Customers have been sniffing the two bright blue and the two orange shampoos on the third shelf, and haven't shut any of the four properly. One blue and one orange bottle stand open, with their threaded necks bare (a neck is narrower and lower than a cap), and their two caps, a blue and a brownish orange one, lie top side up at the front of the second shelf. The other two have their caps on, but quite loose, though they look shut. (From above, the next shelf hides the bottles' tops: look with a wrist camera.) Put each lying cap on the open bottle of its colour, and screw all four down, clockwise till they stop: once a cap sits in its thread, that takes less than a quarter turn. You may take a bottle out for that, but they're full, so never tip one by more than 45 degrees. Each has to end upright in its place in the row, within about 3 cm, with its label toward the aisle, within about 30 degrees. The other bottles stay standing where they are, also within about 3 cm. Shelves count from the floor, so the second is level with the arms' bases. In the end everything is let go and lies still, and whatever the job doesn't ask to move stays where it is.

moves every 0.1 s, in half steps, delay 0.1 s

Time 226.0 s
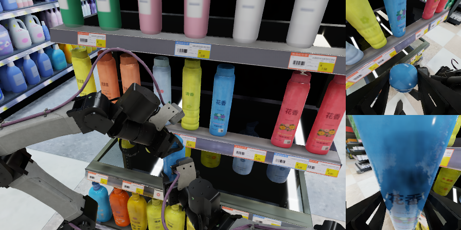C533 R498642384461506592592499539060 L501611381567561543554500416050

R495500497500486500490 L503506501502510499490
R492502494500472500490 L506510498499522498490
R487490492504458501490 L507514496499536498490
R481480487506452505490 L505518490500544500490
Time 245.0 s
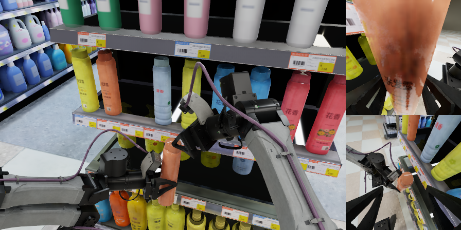C533 R505603377437559550560496580084 L500650384596518523524493403058

R475526527497506503500 L514420483521512466490
R478532524492504502500 L510428486520510471490
R481530521492504502500 L508436487517508474490
R483528520492504502500 L507440487517508474490
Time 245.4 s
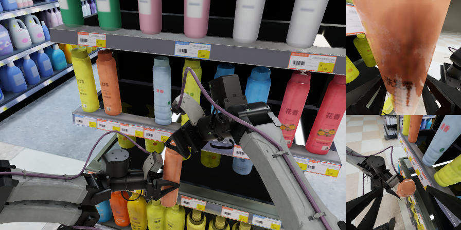C533 R501605379436558551559495580084 L501649383597515520521494402058

R483528514490504503500 L507438489517506474490
R482530510490502501500 L507436489517506474490
R482530508488502502500 L505430490517506474490
R483532507488500502500 L505428490519506473490
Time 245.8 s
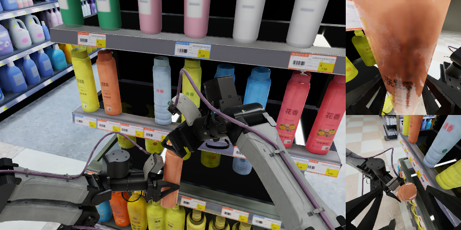C533 R498606380436558551559495580084 L501651383597516520521493402058

R490530507488502502500 L505428490519506473490
R494526506490502501500 L505428490519506473490
R495522504490502501500 L505430490517506474490
R495522504490502501500 L504436492516504476490
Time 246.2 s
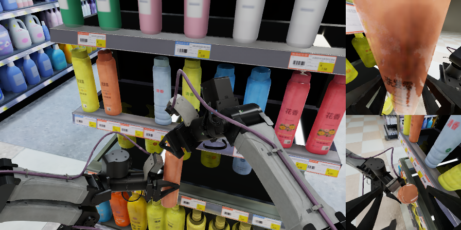C533 R497607380436558550559496580084 L502649382597514519520494402058

R495522504490502501500 L503448497512502479490
R497522503492502501500 L503462501510500484490
R497520503492500501500 L501474504507500489490
R499514503 L501488504
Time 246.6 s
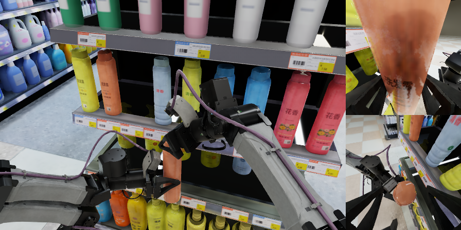C533 R497608381436559549560498580084 L502643381598504517517498402058

R499504503
L501504504
L501506502
L499506503
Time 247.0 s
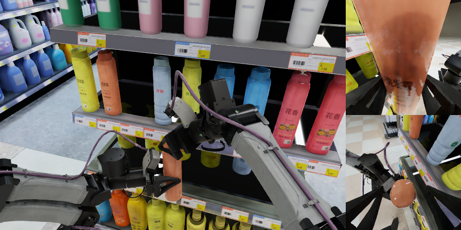C533 R497610381437561548560500580085 L502641381599502516516499401058

R497498497 L499504503
L499504503
L501504502
L501504502
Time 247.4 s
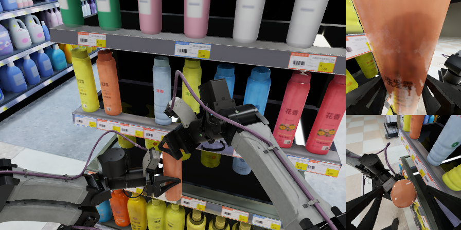C533 R496610381436560548560500580085 L502641381599502516516499401058

L501504502
R500500500500500500460 L500504500
R502500499500500500460 L500504500
R502500499500500500460 L500504500
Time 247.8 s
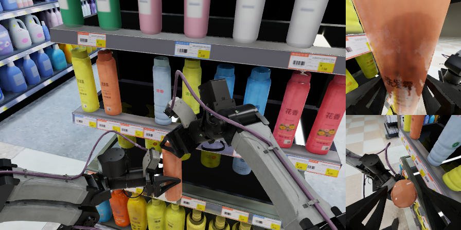C533 R496609381436560547559500581056 L502641381599502516516499401058

R502500499502500499460 L501504502
R503500501501502497460
R502500499501502497460
R503500501502502499460
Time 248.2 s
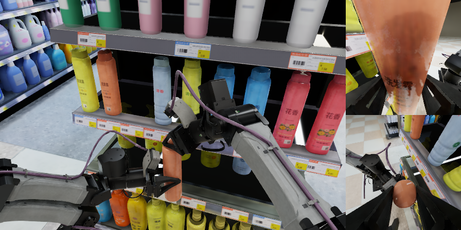C533 R496610381435560547559501581043 L502642381599502516517499401058

hold
hold
hold
hold
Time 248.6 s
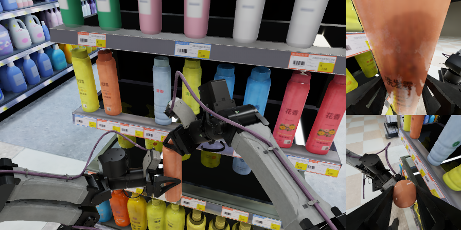C533 R496610381436560547560500580043 L502642381599503517517499401058

R501500504502512499490 L497500503498486501490
R502500508504524499490 L496502508498474501490
R506498506504538499490 L496490514497458497490
R507498508504548499490 L494480521498448494490
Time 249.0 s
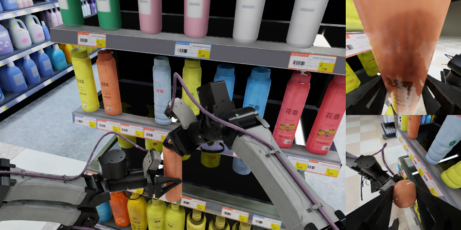C533 R497610380439560552564498577043 L503642381597503523523499403058

R509502514500556500490 L491482524498442492490
R506504519499558503490 L486482530498436492490
R505500522499554503490 L487484531498440492490
R505494522499548504490 L486480530498446492490
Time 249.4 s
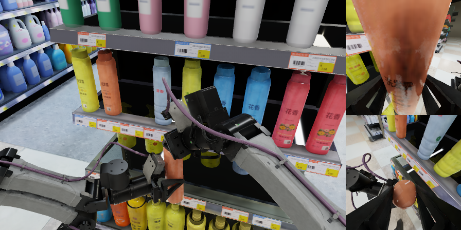C533 R497609379453560565580497560043 L503641380590502543543498410058

R505492522501542504490 L486478528500456494490
R503490516501534504490 L486484521501462496490
R504490511503530503490 L489482518501468496490
R506492511503530503490 L492484515501470497490
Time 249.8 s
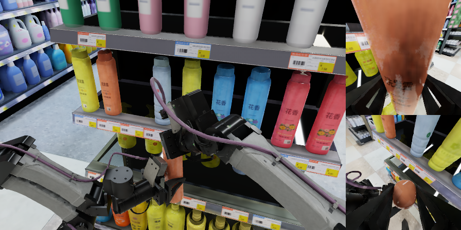C533 R496610380465560572589497546043 L502642382581503559559498419058

R507492510501530504490 L492484513501472497490
R507494508501530502490 L492486513501470497490
R500500500500500500490 L500500500500500500490
R500500500500500500490 L500500500500500500490
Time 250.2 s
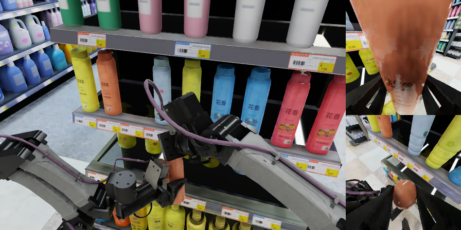C533 R497610379470560574591494542043 L503642380577502563563496423058

R495502504
R494504502
R497504503
R497504503498500501540
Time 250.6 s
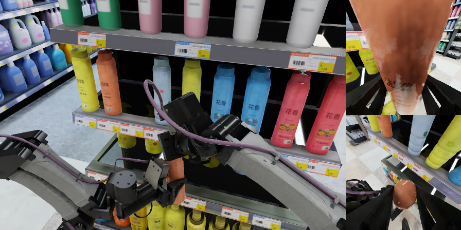C533 R497610379470560574591494542043 L503642381577502564564496423058

R497504503498500501540
R496504501498500501536
R496504501500500500505
R497504503
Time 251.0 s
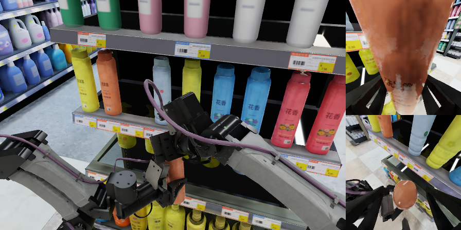C533 R496610379470560574591495542083 L503642381577502564564497423058

R499504503
hold
hold
R516488478498502494500
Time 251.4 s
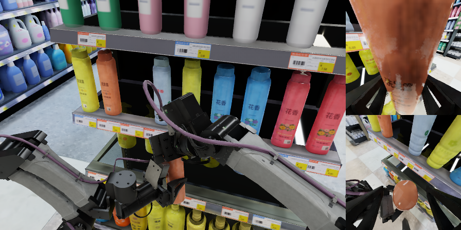C533 R496610379470560574591495542084 L503641381577502564564496423058

R531480459495502491500
R541460439498502492500 L488504508501494510490
R549442430500504494500 L476506518502488518490
R548454445501506496500 L476506518502488518490
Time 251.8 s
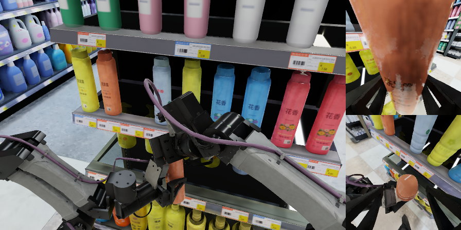C533 R497607373469562572590494544084 L502641381577502564564497423058

R540468466501510497500 L463492522500486521490
R528484483501510497500 L454476527501484523490
R520488490501508497500 L452470528502484518490
R517484493504506499500 L447462532500480515490
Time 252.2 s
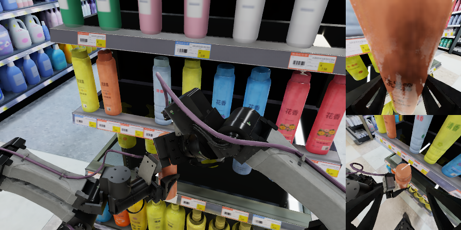C533 R499602367468561572590496544084 L496638383573505568568500426058

R518486498504506499500 L446468530500480519490
R516488499503504497500 L443464531500478519490
R515490500503504497500 L455474525499482517490
R515490500503504497500 L452466528499482511490
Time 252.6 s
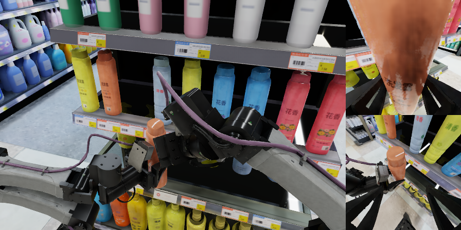C533 R500602367468561573590496543084 L488629387567506574574502432058

R513492500 L448460529499482511490
R508496499 L441450531499480509490
R504498499 L455458523498486507490
L453454523498486507490
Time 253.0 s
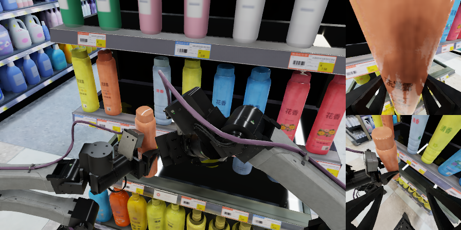C533 R501601367470560574591494541084 L481621391561506579579502439058

L453458523497486511490
L447452525497486511490
L447440525498486507490
L449438525497486503490
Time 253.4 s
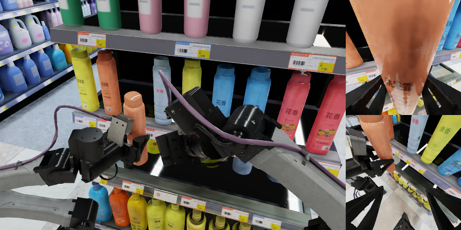C533 R501601367470560574591494541084 L473612396554506584584502446058

L453440525497488503490
L474462517495494506490
L483466524498494507490
L489468533498494507490
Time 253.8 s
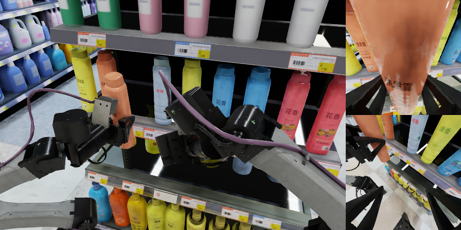C533 R501601367470560574591494541084 L462601400543504590590498457058

L489462539499494504490
L494458552501494502490
L507456561504498499490
L519462555506504498490
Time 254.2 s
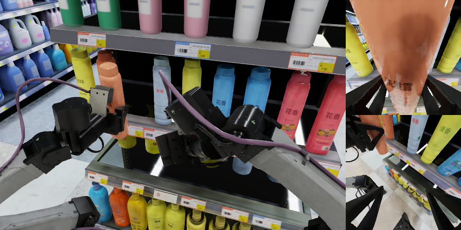C533 R501601367470560574591494541084 L456597409531506595595500469058

L536466560508510498490
L541462564511512494490
L537454549514512491490
L530462549514508491490
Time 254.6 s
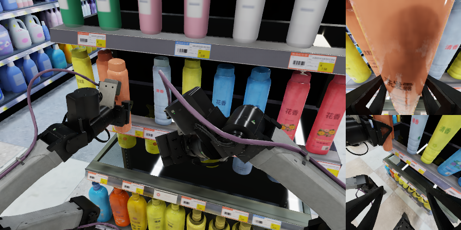C533 R501601367470560574591494541084 L459600420529512595596503471058

L528470543512508492490
L524478543510506493490
L522484543508504493490
L517484528507506496490
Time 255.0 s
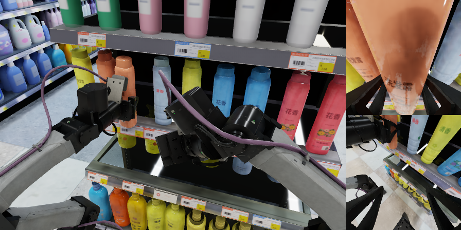C533 R501601367470560574591494541084 L462600427530512595595502470058

L514490525507504496490
L512494524505504496490
L512498525505504496490
L512500524505502496490
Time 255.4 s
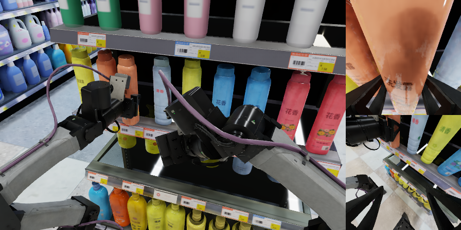C533 R501601367470560574591494541084 L464600430531511595595502469058

L511504522
L510506520
L508510518
L506514519500502500490
